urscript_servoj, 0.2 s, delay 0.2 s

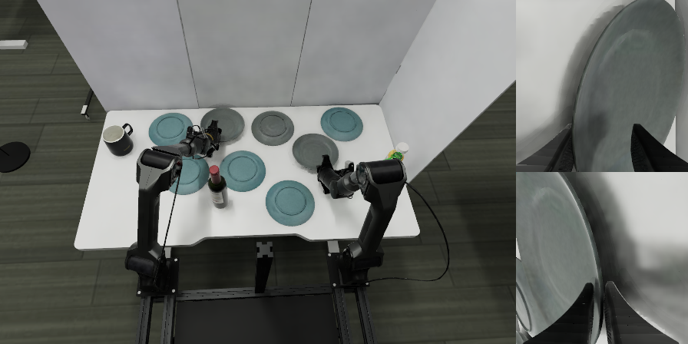R joints 9 112 -29 1 -34 88, 371 -260 23, 73 8 -68, -67 -8 -74, 7. L joints -18 128 -78 1 -2 -91, 525 140 31, 67 -21 -71, 68 -22 70, 38. Camera -197 16 1032, 49 -3 -87, -3 -100 2
servoj([0.1493, 1.9547, -0.5068, 0.0113, -0.5940, 1.5371]) # right
rq_move(237) # right
servoj([-0.3140, 2.2414, -1.3609, 0.0177, -0.0410, -1.5838]) # left
rq_move(159) # left

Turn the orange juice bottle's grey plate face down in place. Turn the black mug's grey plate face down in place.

servoj([0.1569, 1.7385, -0.3999, 0.0123, -0.6996, 1.4547]) # right
rq_move(255) # right
servoj([-0.3098, 2.2157, -1.3323, -0.0219, -0.0530, -1.5469]) # left
rq_move(255) # left
